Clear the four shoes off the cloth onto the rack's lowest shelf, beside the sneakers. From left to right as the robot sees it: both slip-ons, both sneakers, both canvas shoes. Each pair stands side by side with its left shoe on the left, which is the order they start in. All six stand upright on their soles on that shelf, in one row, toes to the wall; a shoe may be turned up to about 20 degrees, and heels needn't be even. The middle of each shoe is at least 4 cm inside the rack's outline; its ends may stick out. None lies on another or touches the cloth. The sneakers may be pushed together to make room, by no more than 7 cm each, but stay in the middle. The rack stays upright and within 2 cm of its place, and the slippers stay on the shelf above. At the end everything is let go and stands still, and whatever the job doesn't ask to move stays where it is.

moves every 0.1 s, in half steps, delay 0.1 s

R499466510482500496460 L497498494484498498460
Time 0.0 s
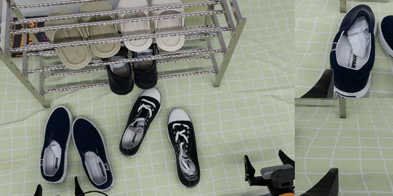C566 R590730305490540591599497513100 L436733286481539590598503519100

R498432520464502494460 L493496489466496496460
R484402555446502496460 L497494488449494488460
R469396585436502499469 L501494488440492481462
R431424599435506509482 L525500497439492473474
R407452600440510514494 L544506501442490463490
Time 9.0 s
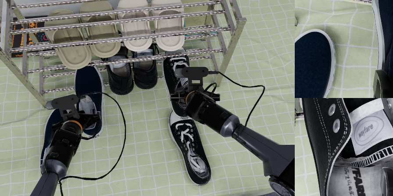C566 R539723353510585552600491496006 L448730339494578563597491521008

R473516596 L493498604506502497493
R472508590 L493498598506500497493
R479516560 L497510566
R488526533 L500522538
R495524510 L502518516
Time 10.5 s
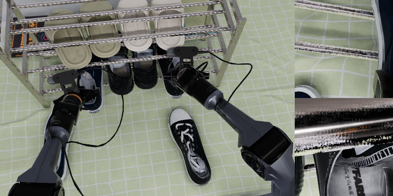C566 R534730375508586551600493497006 L446733361496575566597488520008

L500504496
L500504496
L500504496
L500504496
L500504496
L498504498
R504502500500500500521 L498504498498502502519
R506502499500500500521 L498502496498502502519
R506478483500500498515 L498480478498500500514
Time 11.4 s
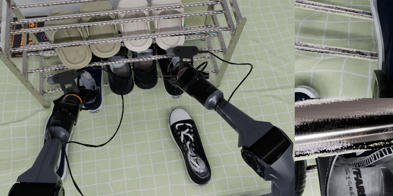C566 R533729375506585552600495497017 L446732362496575566597487520018

R511460459495502493500 L501462454
R514446431493500493500 L500444428494500501500
R514440411491498491500 L502438412492500501500
R520468375489488495500 L492468386490508503500
R527502346487480495500 L482504365489514505500
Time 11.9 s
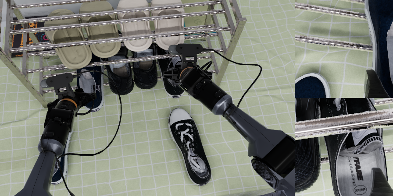C566 R533715368502583555600499498025 L445721352496574568598489519026

R531536328484474496500 L472536348487520507500
R527550328486472498500 L467546343487522509500
R524558332488470499500 L468544348489524509500
R524560334488470499500 L470542350491524507500
R524562334490470499500 L472544350489526507500
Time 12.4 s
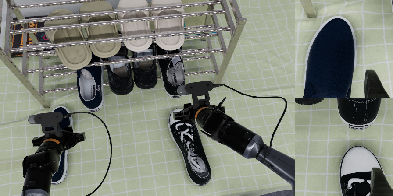C566 R537718335489586550599503517025 L438726322499577563600495507026

R526564334490472499500 L478544353489526505500
R528562338490472499500 L491536382492524503500
R531560344492472497500 L502526410494522499500
R529552378494478495500 L511514451496516496500
R528544408497482494500 L515506477499510494500
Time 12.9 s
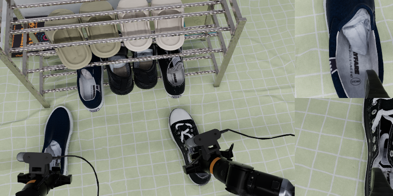C566 R538726301473587542593511536025 L431732297502580560600502494026

R525532452499490490500 L517502492499506494500
R524524481501496488500 L517502496499504494500
R525520497501498488500 L519504496499504492500
R526520501502500486500 L517504496499504492500
R526522501504498486500 L514502498499502494500
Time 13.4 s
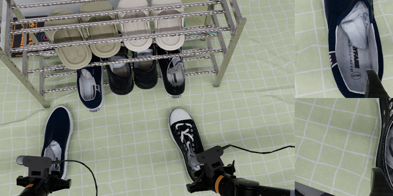C566 R539728293469587539590514541025 L431733295503580560600502492026

R524522501502498486500 L510502499
R522518502502500486500 L504500500
R516510502501500490500
R510508501501500492500
R506506501
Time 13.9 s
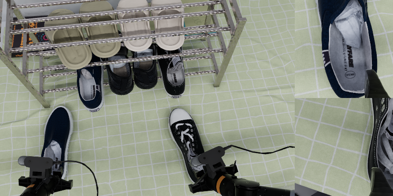C566 R541730293473588539591510541025 L433733295506580559600499491026

R502504500
hold
hold
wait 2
R489522509 L498520516
R480546516 L500540534
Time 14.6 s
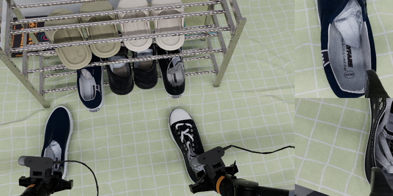C566 R542731293475588540591507541025 L433733295506580559600499491026

R471568527 L499562550
R466576535499502506500 L496576558
R468568535499502506500 L492570553
R471558529499502508500 L491560545
R480534518499502508500 L491540527
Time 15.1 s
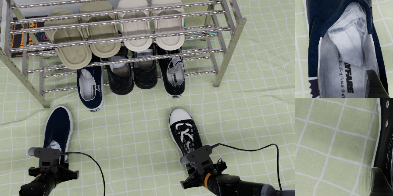C566 R538745298477589540591505542025 L435745305508580559599498490026

R487516511499502506500 L493522513
R493502505 L494512503
L498510498
R498500502498504504475 L498510498498498500475
R498500502498504504475 L498510498498498500475
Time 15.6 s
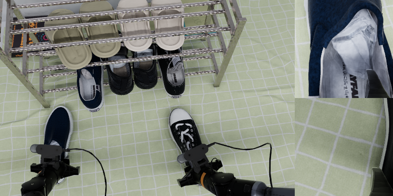C566 R536748300475588540590506543025 L434748308506580560600499491026

R498500502498504504488 L496508498498498500488
R500498502500500502493 L498506496498500502492
R516480504500500500493 L512488497498500502492
R530464505500500500493 L526472501498500500492
R534432516502512500494 L536450504500496498492
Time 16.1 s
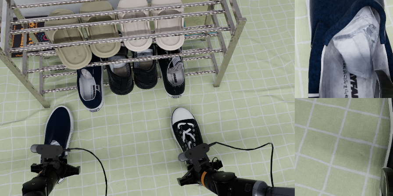C566 R537747300474588539591509541006 L434748307505580560600499493009

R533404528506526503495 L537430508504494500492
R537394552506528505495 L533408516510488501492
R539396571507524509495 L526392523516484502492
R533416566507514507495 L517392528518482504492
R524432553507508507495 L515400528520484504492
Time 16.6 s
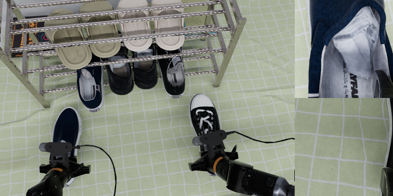C566 R547734308483589543597507524006 L444739305505583555600497497009

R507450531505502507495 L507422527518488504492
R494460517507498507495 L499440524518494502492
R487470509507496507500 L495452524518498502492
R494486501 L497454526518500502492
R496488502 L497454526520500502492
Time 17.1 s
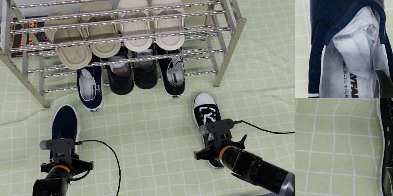C566 R549728313483588545597507523000 L445734305500584555600498503009

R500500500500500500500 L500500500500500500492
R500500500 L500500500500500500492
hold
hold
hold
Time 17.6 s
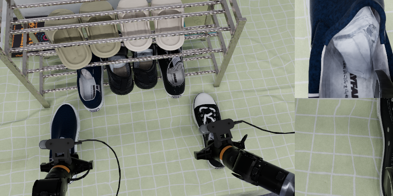C566 R549728313483588545597507523000 L445733306500583556600498503009

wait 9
R518510482500496500528 L497486528506498501492
R538520464498492500528 L492474553512498501492
R542544468498490500519 L486462595518498502492
R530564481498490502500 L480450627524498503492
R505576507500494504500 L476458642520498504492
R487578527501496506500 L474470644514498502492
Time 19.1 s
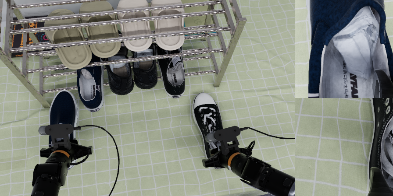C566 R555735309483589543596506527027 L444731319499580560600499504009

R480572534 L475480636508500501492
R480560532 L476486630506500501492
R488538519 L479484620506500501492
R493520507 L481484615506500501492
R498508500 L483484605506500501492
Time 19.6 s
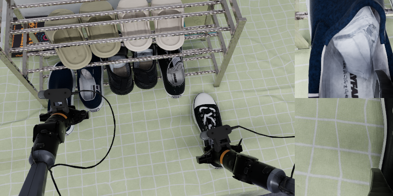C566 R553747315481588543596507528027 L439730346498579562600499504009

R500506496 L486486595
R500506496500500500473 L489498563
R500508496500500500473 L494508536
R500506496500500500486 L495502513
R502504496498498500495 L495502506
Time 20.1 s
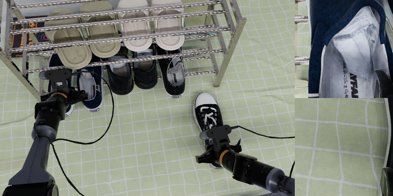C566 R552747315480588544596508527006 L438731360498578563600499504009

R500478496500496498495 L496502502
R500452496500496498495
R490414497502504500495
R474376503506508505495
R461376508509506509495
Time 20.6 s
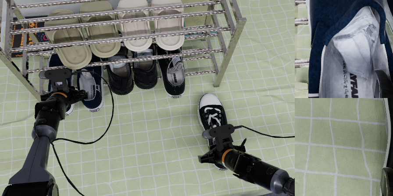C566 R554742314485590542597505523006 L438731361498577564600499504009

R461390508509502509495
R474430503507500507495
R484456502505498507495
R488470503505498507495
R487472505507496507495
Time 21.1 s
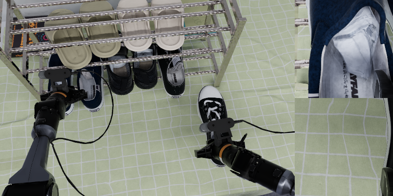C566 R550730314486589543598506520006 L437731361498577564600499504009

R487470507507496507495
R485470506507496507495
R487474507507496507495
R491484505506496505495
R496492504
